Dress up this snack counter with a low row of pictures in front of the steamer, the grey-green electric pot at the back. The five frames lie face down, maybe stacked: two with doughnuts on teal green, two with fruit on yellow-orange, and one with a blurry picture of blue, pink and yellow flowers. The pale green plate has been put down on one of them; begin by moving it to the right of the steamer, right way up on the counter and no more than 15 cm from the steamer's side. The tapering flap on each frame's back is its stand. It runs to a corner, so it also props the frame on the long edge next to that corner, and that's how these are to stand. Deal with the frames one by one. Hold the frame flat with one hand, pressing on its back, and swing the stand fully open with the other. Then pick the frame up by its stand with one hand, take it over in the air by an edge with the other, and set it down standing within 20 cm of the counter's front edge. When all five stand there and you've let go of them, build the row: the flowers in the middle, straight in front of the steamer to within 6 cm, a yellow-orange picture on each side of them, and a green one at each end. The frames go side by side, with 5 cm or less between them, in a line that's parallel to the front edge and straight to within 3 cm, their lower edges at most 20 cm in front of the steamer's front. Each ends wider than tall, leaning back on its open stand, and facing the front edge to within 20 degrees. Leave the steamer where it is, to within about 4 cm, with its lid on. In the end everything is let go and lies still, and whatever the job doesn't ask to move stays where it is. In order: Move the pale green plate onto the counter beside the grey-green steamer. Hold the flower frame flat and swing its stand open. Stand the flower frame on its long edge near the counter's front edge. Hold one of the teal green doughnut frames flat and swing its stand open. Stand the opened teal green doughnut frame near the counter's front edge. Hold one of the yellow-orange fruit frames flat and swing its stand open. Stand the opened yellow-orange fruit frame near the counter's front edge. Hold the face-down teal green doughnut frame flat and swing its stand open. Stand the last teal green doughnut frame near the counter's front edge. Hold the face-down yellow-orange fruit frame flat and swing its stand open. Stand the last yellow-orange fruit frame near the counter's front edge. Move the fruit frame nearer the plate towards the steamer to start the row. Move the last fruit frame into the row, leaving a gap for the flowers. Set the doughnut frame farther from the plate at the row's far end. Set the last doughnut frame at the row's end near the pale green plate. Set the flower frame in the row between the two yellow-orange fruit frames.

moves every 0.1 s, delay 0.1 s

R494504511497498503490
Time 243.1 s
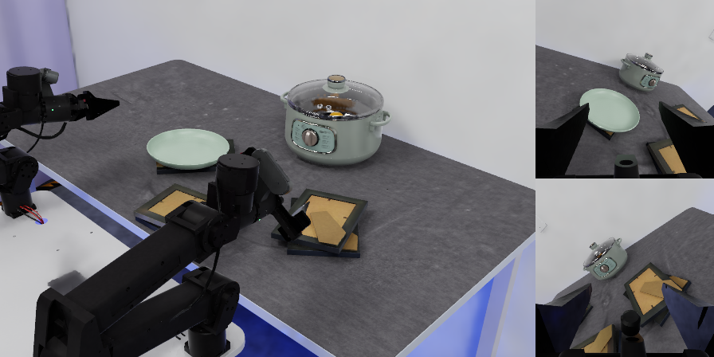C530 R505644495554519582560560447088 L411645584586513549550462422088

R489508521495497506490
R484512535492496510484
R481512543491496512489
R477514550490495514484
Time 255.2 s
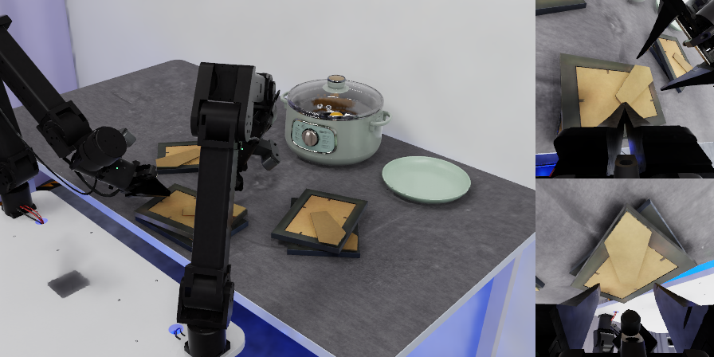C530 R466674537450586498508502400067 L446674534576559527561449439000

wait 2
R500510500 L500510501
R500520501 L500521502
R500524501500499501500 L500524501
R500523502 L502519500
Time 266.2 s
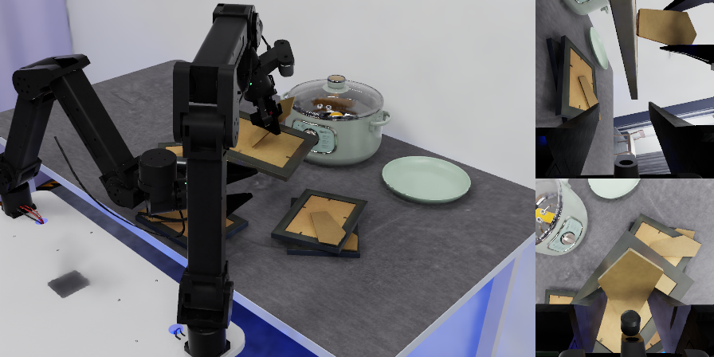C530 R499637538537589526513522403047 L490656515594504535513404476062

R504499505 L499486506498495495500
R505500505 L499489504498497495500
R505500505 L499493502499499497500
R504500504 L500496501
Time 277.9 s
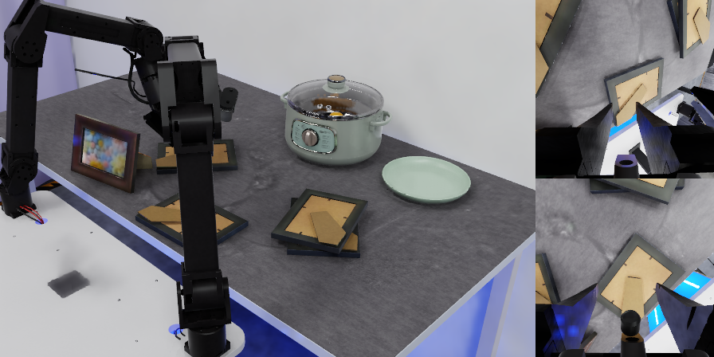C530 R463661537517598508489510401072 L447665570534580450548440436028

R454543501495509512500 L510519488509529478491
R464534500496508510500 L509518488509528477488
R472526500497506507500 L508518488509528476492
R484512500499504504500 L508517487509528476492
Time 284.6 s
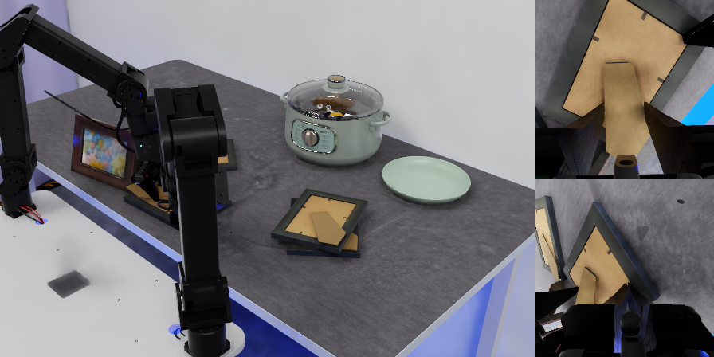C530 R453688535494578562509562422000 L438687556511599498479500402049

R502507493496500499500 L501489500505500523490
R502507493496500499500 L500491500504499520490
R502507493496500499500 L499493500503499517490
R502507493496500499500 L498496500502499510522
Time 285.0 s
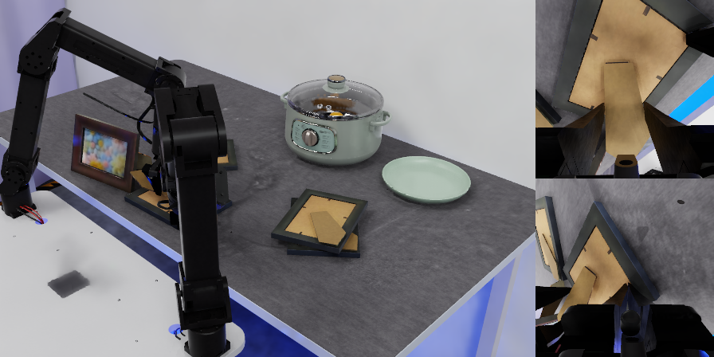C530 R453688535494578562509562422000 L439683556484599504478500403049

R501506493497500500500 L497498500501499504522
R501507493497500500500 L498500500500499501519
R502507494497500499500 L497501500
R501506494496500499500 L497501500
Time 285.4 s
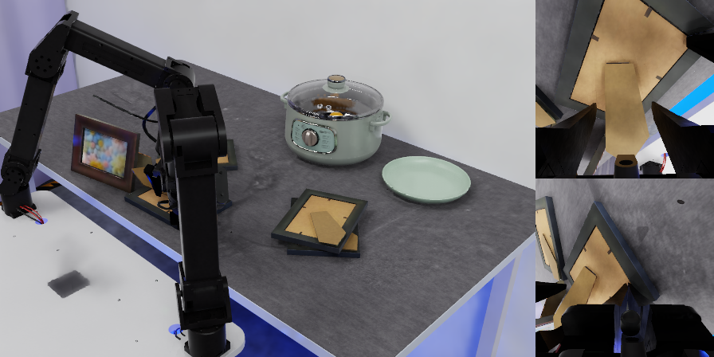C530 R453688535494578562509562422000 L440682556480598504479500402070

R501506494496500499500 L497501500
R502506493496500499500 L497501500
R502506493497500500500 L498500500
R501506494497500500500
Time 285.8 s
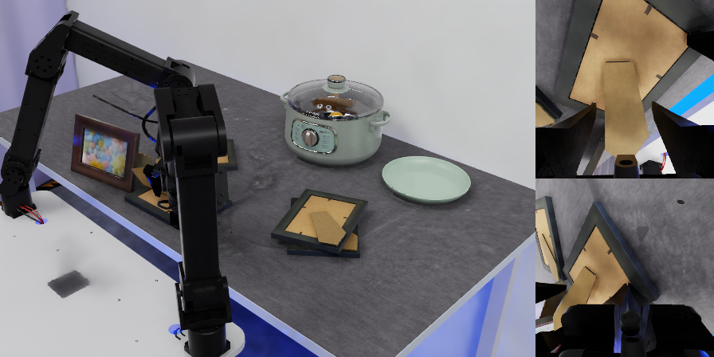C530 R453688535494578562509562422000 L439682556479598504479500402070

R501507493497500499500
R501506493497500499500
R502506494496500499500
R502506494496500500500
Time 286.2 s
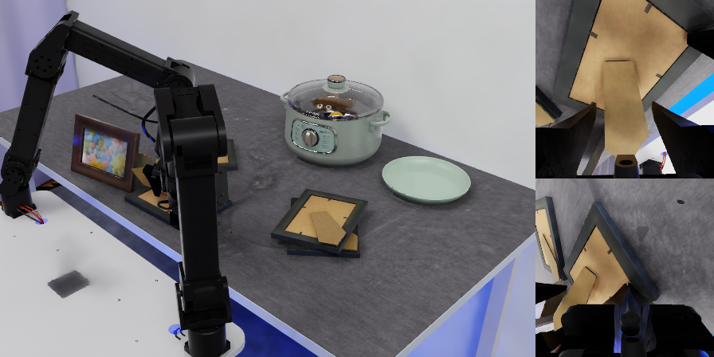C530 R453688535494578562509562422000 L439682556478598504479500402070

R501507493496500500500
R501507493497500499500
R501506493497500499500
R502506494497500499500
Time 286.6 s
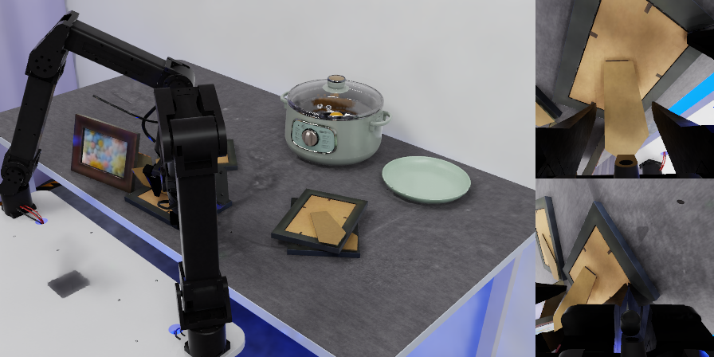C530 R453688535494578562509562422000 L439682556478598504479500402070

R502506493497500500500
R501506493497500500500
R501506494496500499500
R501506494496500499500
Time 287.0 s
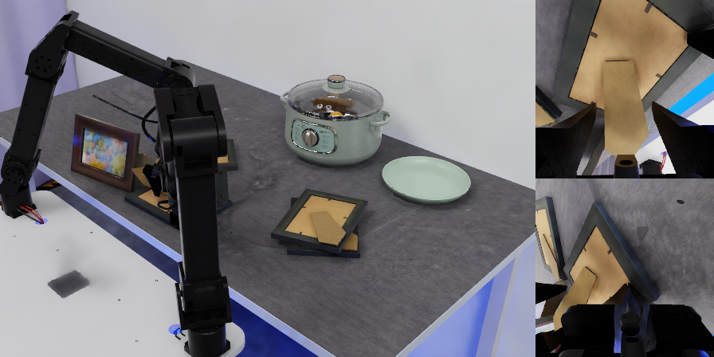C530 R453688535494578562509562422000 L439682556478598504479500402070

R501507493496500499500
R502507493497500500500
R502506494497500500500
R501506494497500499500
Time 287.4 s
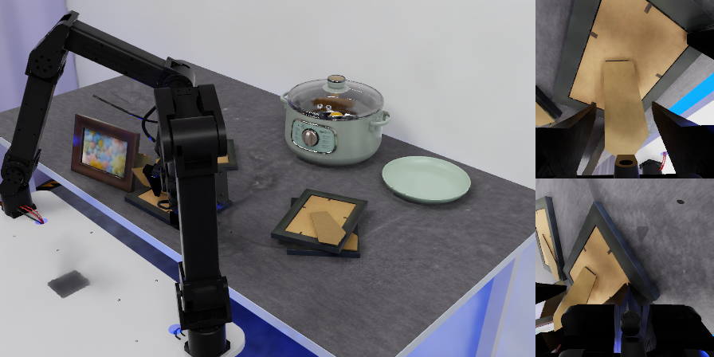C530 R453688535494578562509562422000 L439682556478598504479500402070

R501506493496500499500
R502506493496500499500
R501506494497500499500
R501507493497500499500
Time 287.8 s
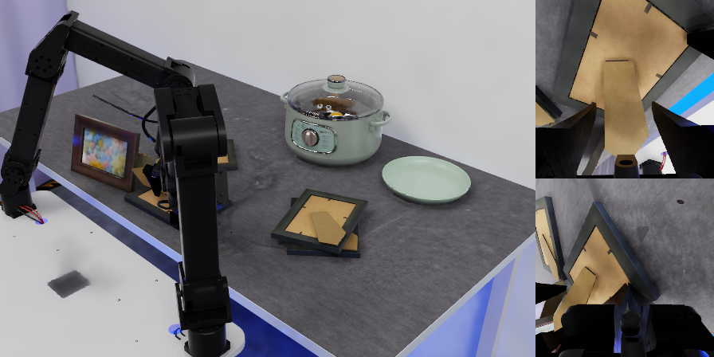C530 R453688535494578562509562422000 L439682556478598504479500402070

R502506494497500499500 L500502500499501494500
R502506494497500500500 L500504500498501488500
R501506494497500500500 L501505501496501478500
R501506494497500500500 L502506501494500471500
R501506494496500499500 L505504501494500470500
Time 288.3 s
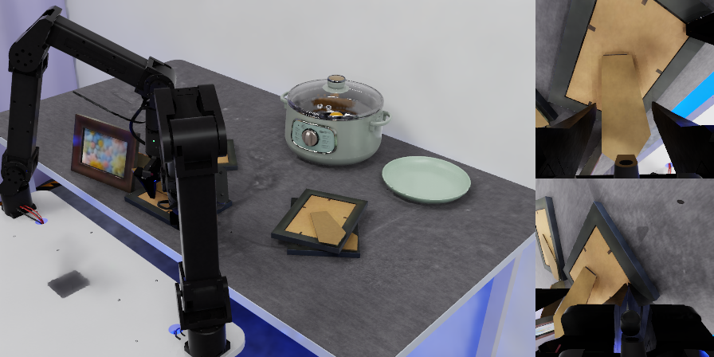C530 R453688535494578562509562422000 L436684556494600502478500402070

R501506494496500499500 L508503500494501473500
R502506494497500499500 L509501499496501480500
R501506494 L507500499497501485500
R501506494497500500500 L507499499498501491500
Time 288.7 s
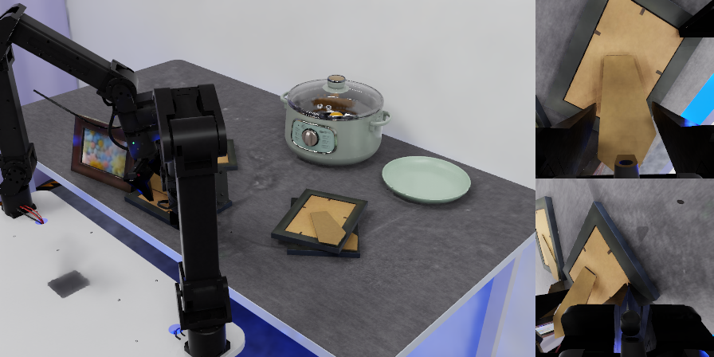C530 R453688535494578562509562422000 L436686556521598496478501402070

R502506494497500499500 L506498499499500495500
R501506494497500500500 L505498499499500497460
R501506494497500500500 L503499499499500498460
R501506494497500499500 L503499499499500498460
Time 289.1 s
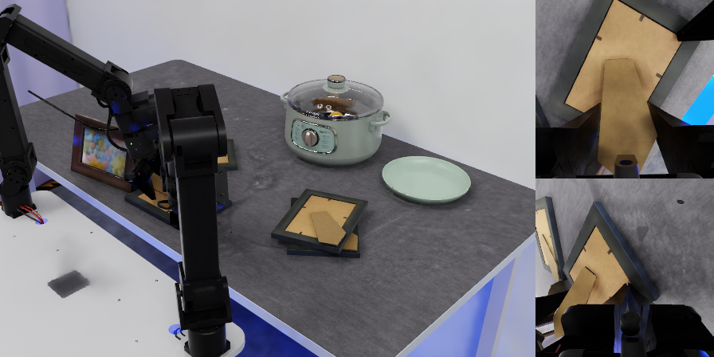C530 R453688535494578562509562422000 L436686556525597495478501403055

R501506494497500499500 L503499500499500498460
R501506494497500499500 L503497500500500502460
R502506494497500500500 L504495500501500507460
R501506494497499500500 L504492499503500514490
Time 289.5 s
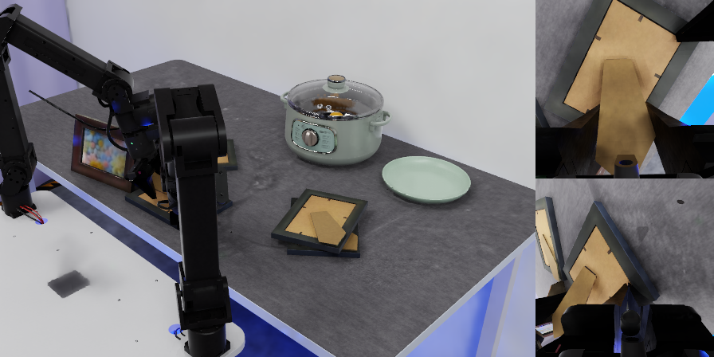C530 R453688535494578562509562422000 L437685556523597495478500403052

R501506493496499500500 L504491499504500518490
R501506493496499499500 L504491499504499519490
R501506493496499499500 L503491499504499519490
R500506493497499499500 L502493499503499516490
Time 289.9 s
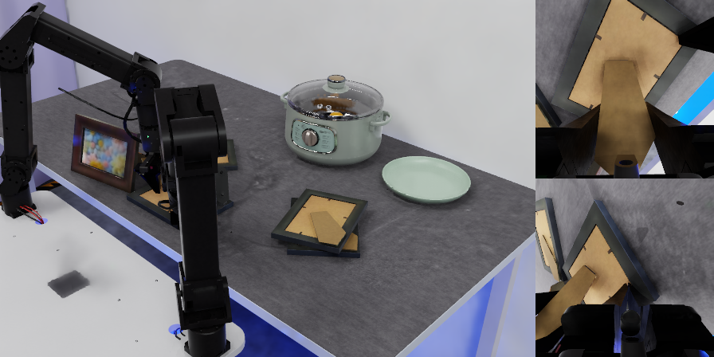C530 R453688535494578562509562422000 L439682556501600500477500403052

R500506493497499499500 L501495499503499514490
R500506494497499500500 L500496497500499508490
R499506493496499500500 L500497496498499503490
R499506493496499500500 L500498495497499501490
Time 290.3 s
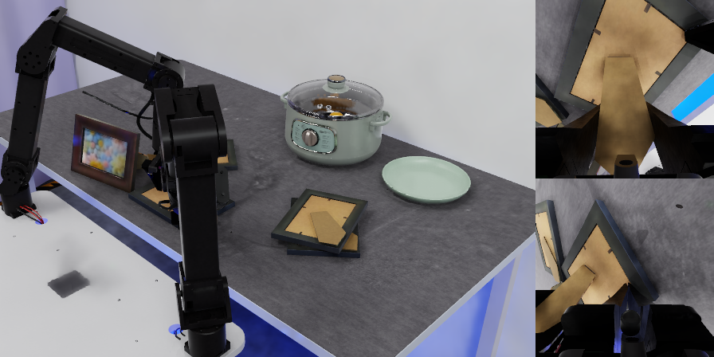C530 R454688535495578562509562422000 L440680557487599506476503403051

R499507493496499500500 L500498495497499500490
R499507493496499500500 L500498495497499500490
R499507493496499500500 L500499495497499500490
R499507493497499500500 L500499496497499500490
R498507493497499500500 L500499496497499500490
R498507493496499500500 L500499496497499500490
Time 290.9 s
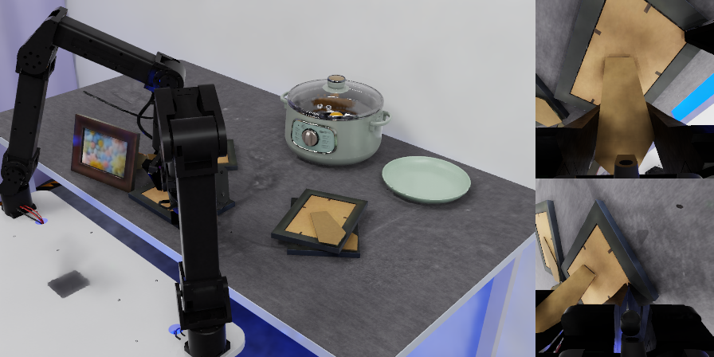C530 R454688535495578562509562422000 L440680557487599506476503403051

R499507493496499500500 L500499495497499500490
R499507493496499500500 L500500496
R498507493496498501500 L500500496
R498507493496498501500 L499500496
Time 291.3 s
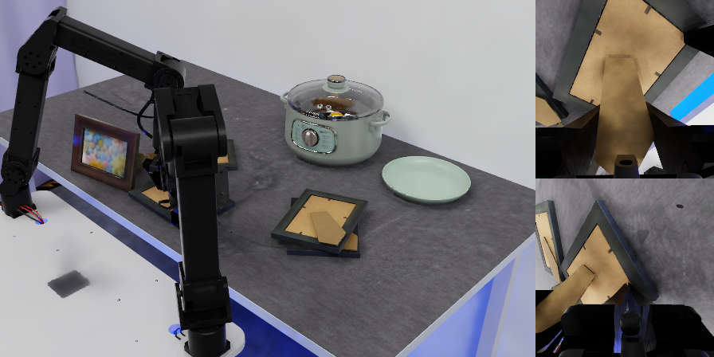C530 R454688535495578562508562422000 L440680557487599505477502403051

R499507493496499500500 L499500496
R500507493496499500500 L500500497
R499507493497499500500 L500500498
R499507493497499500500 L499500498
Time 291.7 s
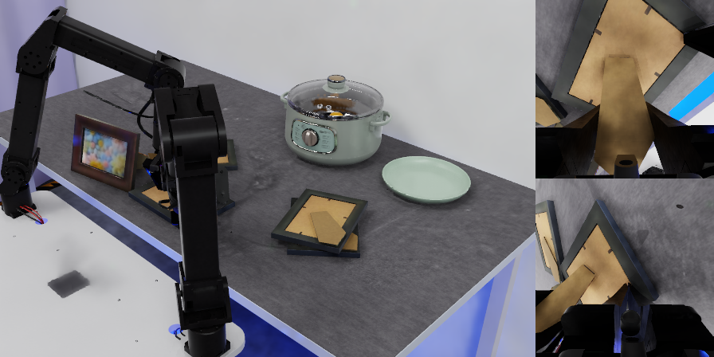C530 R454688535495578562509562422000 L440680557487599504478501402051

R499507493496499500500
R499507493496499500500
R499507493496499500500
R499493488497499500500
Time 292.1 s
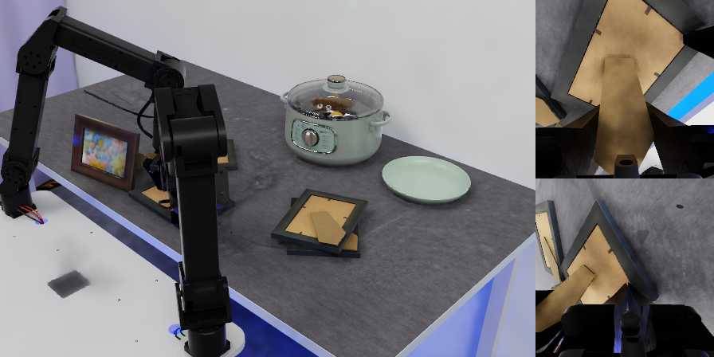C530 R454688535495578562508562422000 L440680557487599504479501402051

R499480483498499501500
R503470494511499501500 L499493503
R507460514526500502500 L499486511507501501490
R510453529537501502516 L500476513508507499490
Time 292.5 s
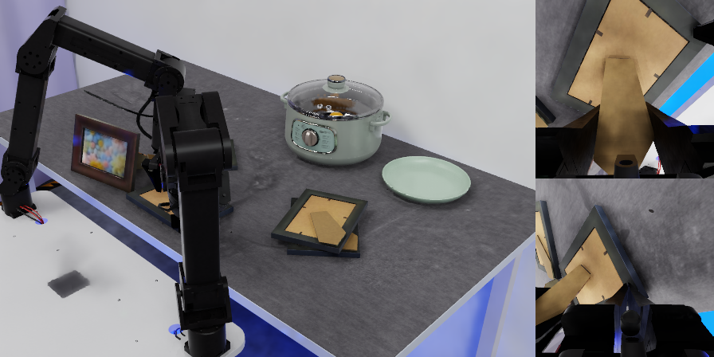C530 R455686528495579561510561422000 L440678552487599496479493403051

R512450534541502501516 L500469514509513498490
R513446526542501500529 L500479512511523496490
R515439519542499499519 L499491511513530495460
R514432512542493496528 L501504502514533493460
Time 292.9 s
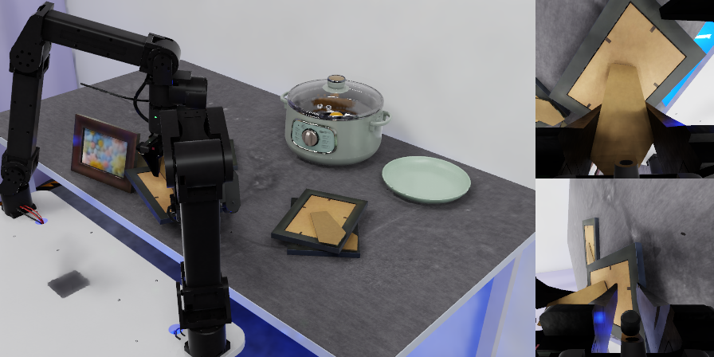C530 R461677533496552586509586449027 L439670552490600499461495408049

R511430507541487494519 L505509496514533490460
R505436503534480490521 L508507492515532488490
R500442500529476487512 L509502492515531486490
R496454497523478487506 L509486504516530486490
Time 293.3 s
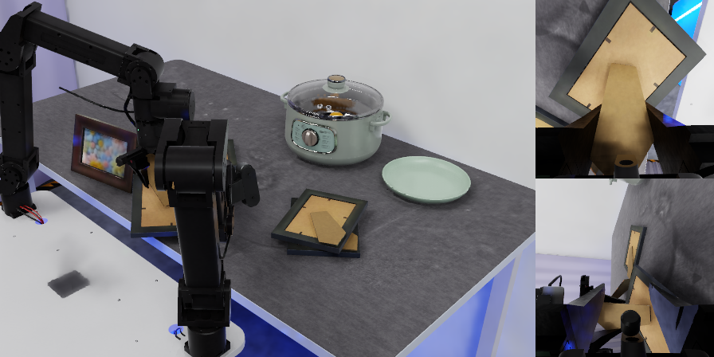C530 R466663533485521597521596482058 L438673544501600507426506433049

R495462495519483488500 L509472513517530486490
R496469497515490492500 L508456527519529486490
R497474500512495495500 L506447532519528487490
R499477502510498497500 L505452532517522489490
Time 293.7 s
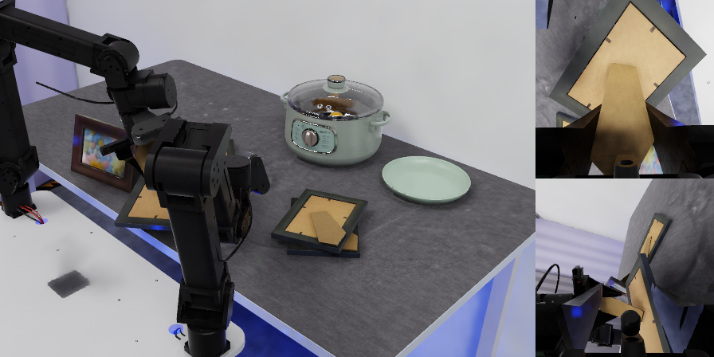C530 R465658531470513594531595497061 L438662544520597511408523467049

R500477503510499497500 L505461529516517491490
R500477503510499497500 L504479523513508495490
R500477503510499497500 L505489518510502497490
R500481503508499498500 L505495516509498497490
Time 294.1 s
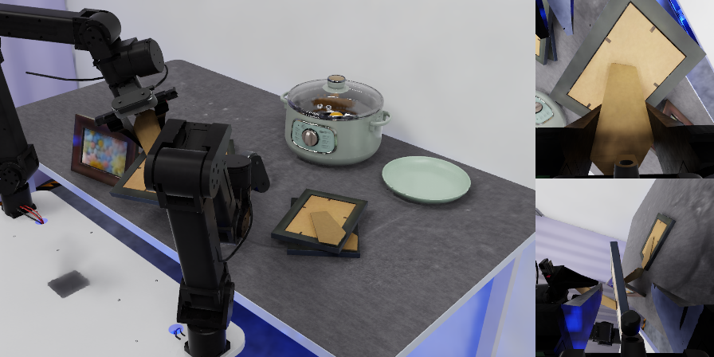C530 R465656531469510595532595500061 L438651548530595512406531490049

R500488502505499499500 L506496515508496497490
R500494501 L506496514508496496490
R500497500 L506496514508496496490
L506496513507497497490
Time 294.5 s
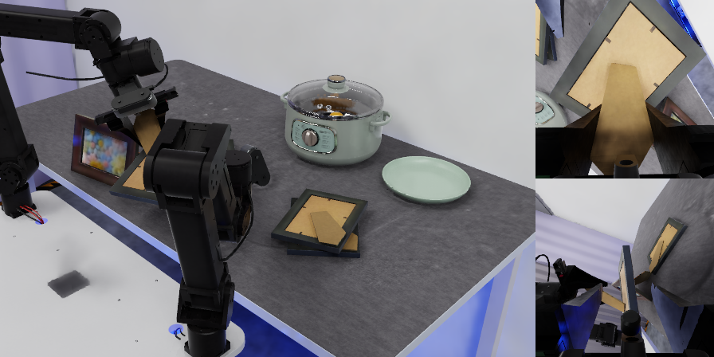C530 R465652531468506595533594506061 L438650549530594514406532491049

L504497510505497498490
L502499505503498499490
L502499503
hold
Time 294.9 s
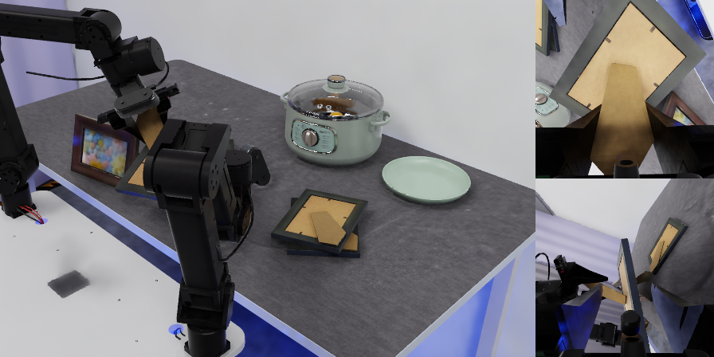C530 R465652531468505595533594506061 L439650552532593519407534490049

hold
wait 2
R506493499503501499500
R512486497506501499500
R508489497505500499500 L501498498498502500490
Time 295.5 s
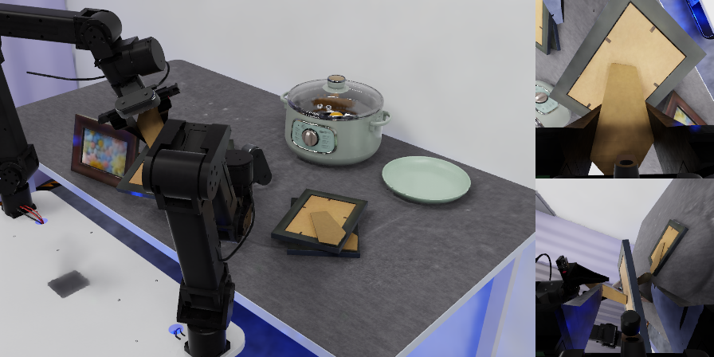C530 R467651531469504595534594508061 L440650552532593520407534490049

R502495498 L503497497496503499490
L505495495493505500490
L507494492491508500490
L507493491491508500490
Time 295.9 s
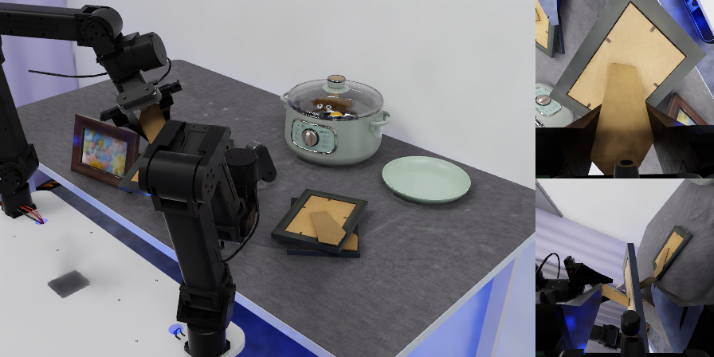C530 R468648530469500595535593511061 L442648551534593514407535491049

L505494490491508501490
L502497493494506501490
L499500495496504501490
L497501497498502501490
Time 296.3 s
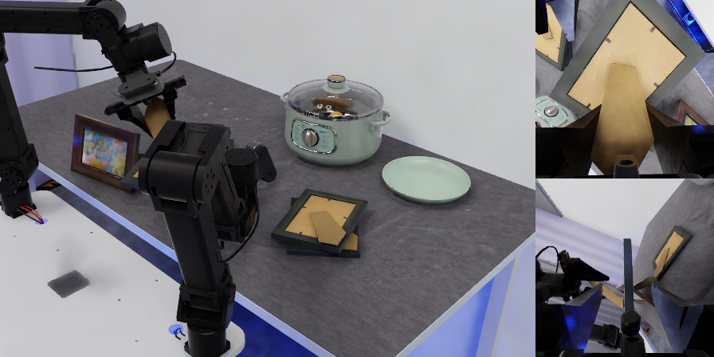C530 R468648530469500595535593511061 L444646550535594505407535494049

L498501497
L498501497
L498501497
L498501497
L499501498
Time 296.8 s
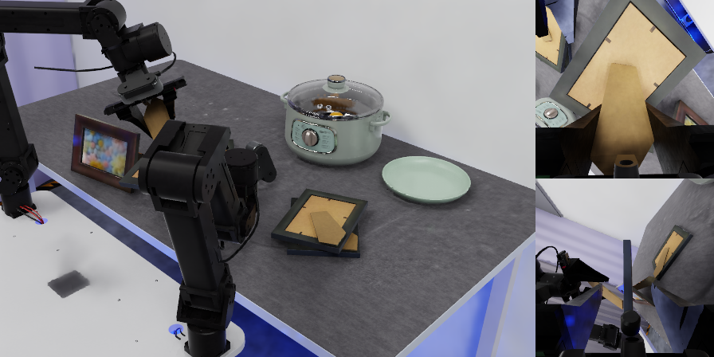C530 R468649530469501595535593511061 L444646549534594504406535495049

hold
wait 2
R495503508
R490505515501500501500
R489504518502501501495
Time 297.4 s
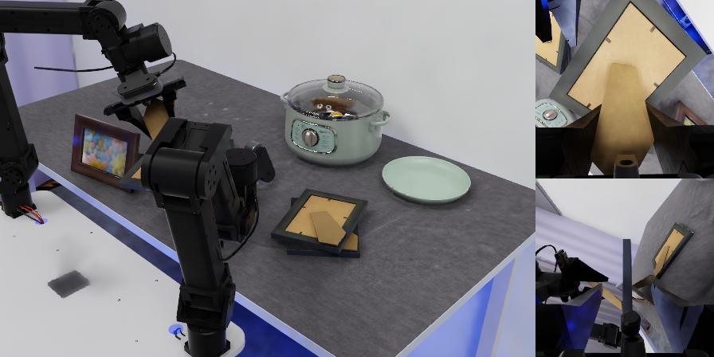C530 R467650532467501594534593510061 L443646549534594503406534495049

R491500516502502500495
R493498514502501500487
R493499512501501500489
R496500507501501500460
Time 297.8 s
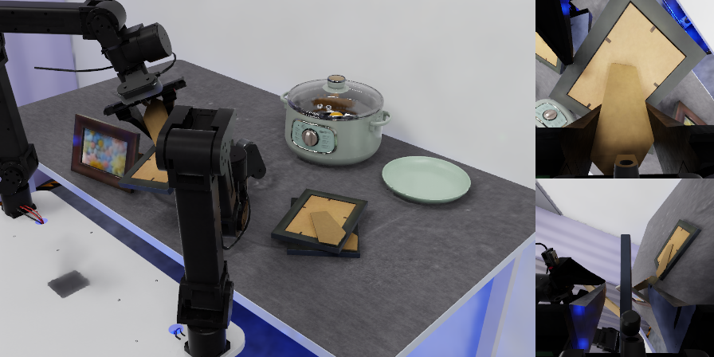C530 R463651538467500594533594511050 L443646549534594503406534495049

R499499503501501500460
R500500502501501500466
R500501502500501500486
R501501501500501500487
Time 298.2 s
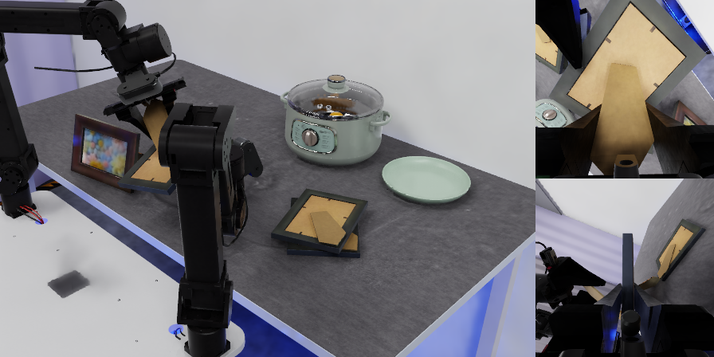C530 R462651539467499594534593513013 L443646549534594503406534495049

R501500501500501500487
hold
hold
L500499500500500500532
L500499500500500500532
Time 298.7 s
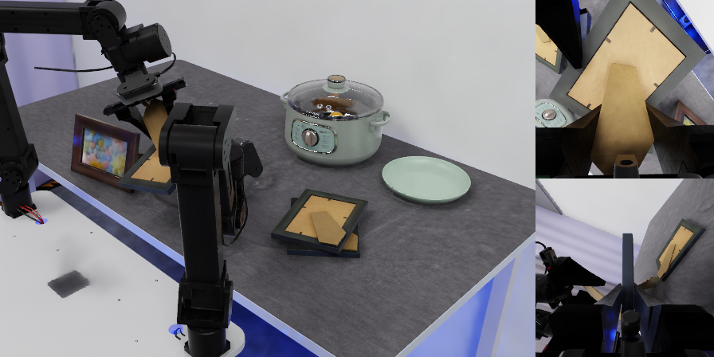C530 R462651539467499594534593512013 L443646549534594503406534495050

L500500500500500500528
R499494500 L498504501501500502508
R498493500 L498504502
R499494499 L498503502
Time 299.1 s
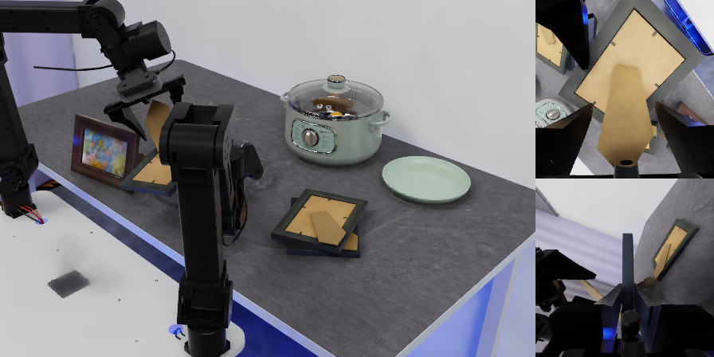C530 R462652539469501595534594510013 L444645548536593502407536495079

R499497500 L498503501
L495492501
L492481501
R501500502496504503490 L501483490498499502500
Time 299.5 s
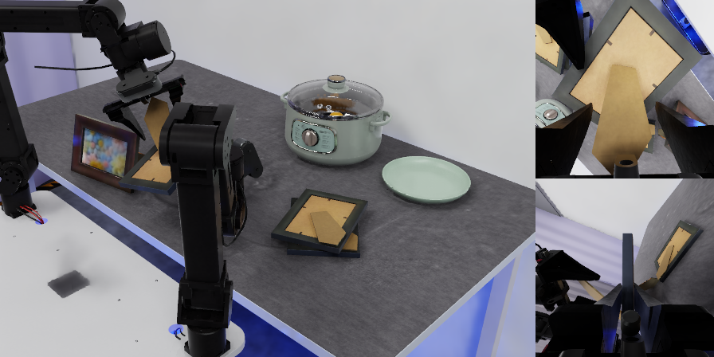C530 R462651539468500595534593512013 L443644549534594503406534495079

R501501504492507505490 L511492480496498504500
R503505504486513508490 L517503478496496504500
R505509503481517510490 L516506481497494503500
R508512496478520510490 L497494500500497500500
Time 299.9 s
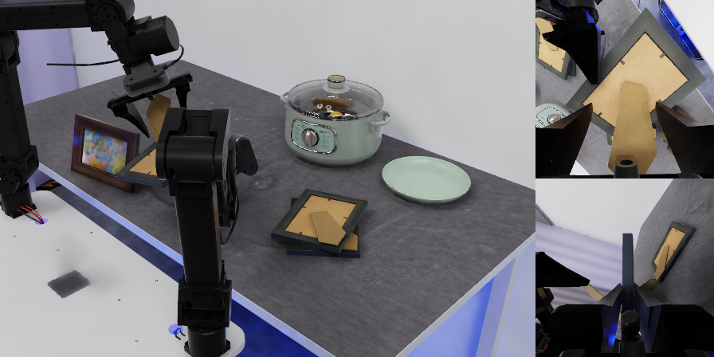C530 R462650540477507597529596500013 L447641542531595501405531492079

R510512489478522508490 L480482519502500497500
R513510479480523505490 L474480525503502496500
R515508472482523502490 L478486519503504497500
R522503464484523498490 L489495509502503500500
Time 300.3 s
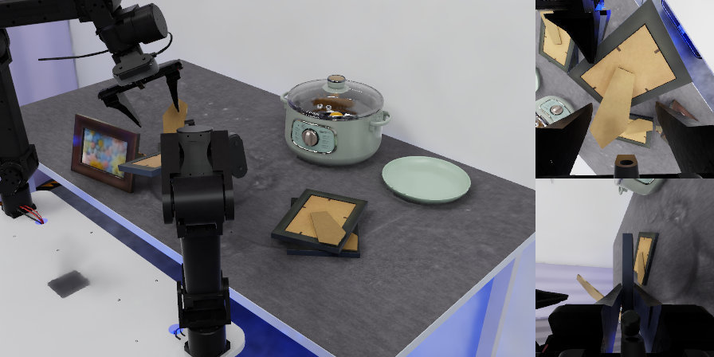C530 R464652535500528596517594472013 L441636547534594502406534492079

R527499458485523495490 L496498503
R533497455486524492490
R536497455485524491490
R543496454483525488490
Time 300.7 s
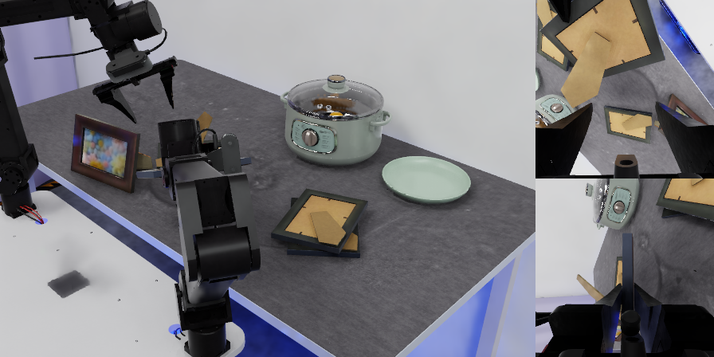C530 R472650521527543586512587453013 L440635549534594503406534495079

R547494453482526487490
R552494455479526486490
R555495458477526487490
R555498464475524489490
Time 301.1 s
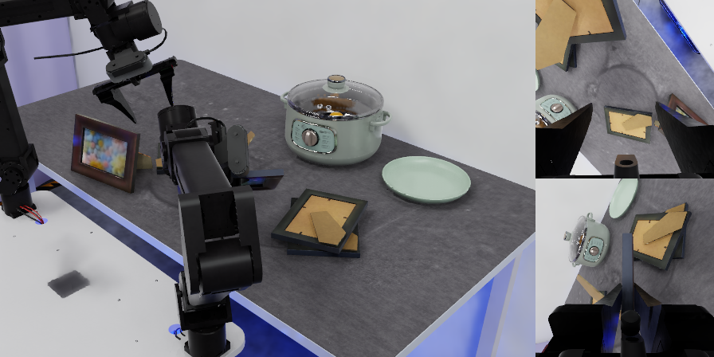C530 R487647506555554563505573432013 L440635549534594503406534495079

R552500468473522491490
R548502469472521496490
R545503467471520499490
R541504463471519504490
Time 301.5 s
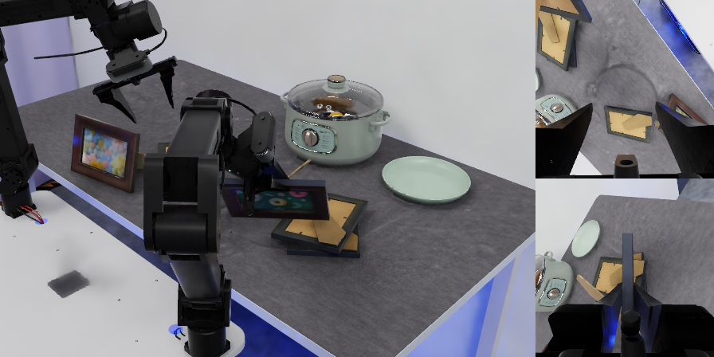C530 R506647496571565527486550415013 L440635549534594503406534495079

R538504461472519506490
R533504456473519510490
R530504453473519513490
R526506449474519516490
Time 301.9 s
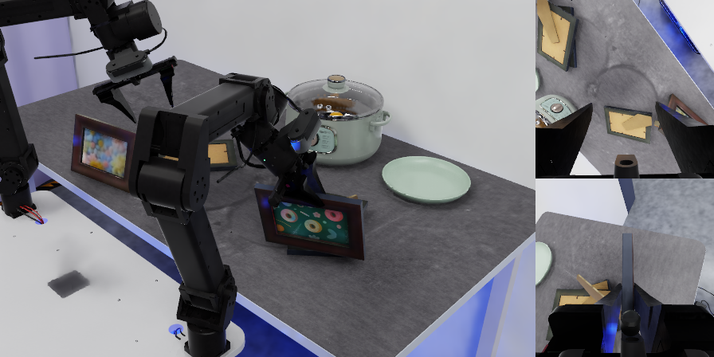C530 R520648485565575489459522411013 L440635549534594503406534495079

R523508448475518517490
R516514451478516517490
R512519455481514517490
R503520470487508512490
